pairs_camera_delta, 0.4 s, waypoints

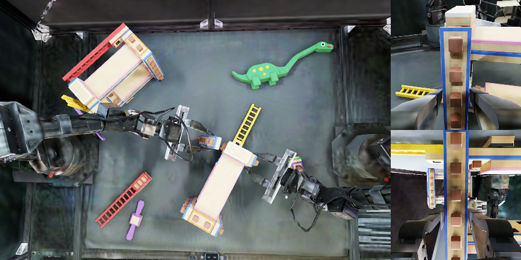R 147 85 737, -86 -44 27, -47 88 -6, 31. L 36 32 741, 95 27 17, -26 96 -5, 31. Camera 862, -6 -10 -99

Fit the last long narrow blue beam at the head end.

R: position x=+0 y=+0 z=+3 rotation rx=-0.5 ry=+0.7 rz=+0.0 grip=-31 | L: position x=+8 y=+6 z=-1 rotation rx=+0.1 ry=-0.4 rz=+0.2 grip=-31
